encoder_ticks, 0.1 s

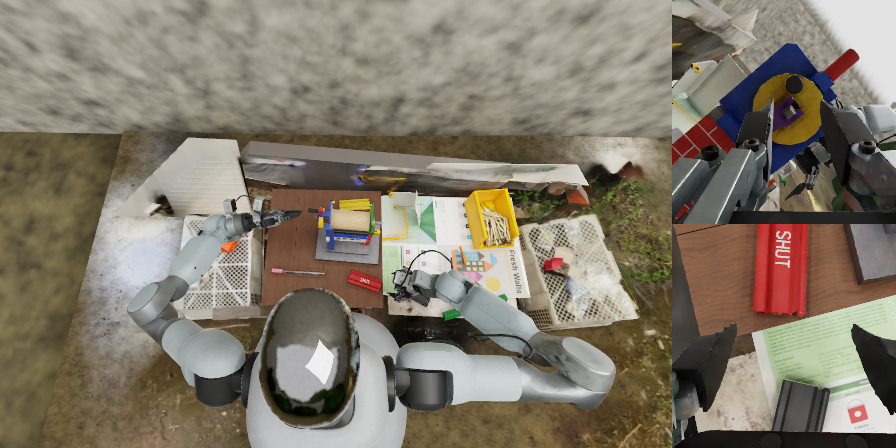R joints -53 4 -20 119 30 -16 -27, 273 -224 79, 16 49 -86, 96 -28 2, 73. L joints 26 -41 27 -67 -87 19 75, 474 111 254, 13 -98 16, -65 4 76, 29. Camera 63 -34 1337, 33 1 -94, 3 -100 0
1445,2099,1823,3399,2387,1864,1742,73,2343,1580,2360,1290,1059,2267,2896,29

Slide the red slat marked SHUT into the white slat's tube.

1468,2130,1833,3351,2410,1832,1652,73,2343,1580,2360,1290,1059,2267,2896,30
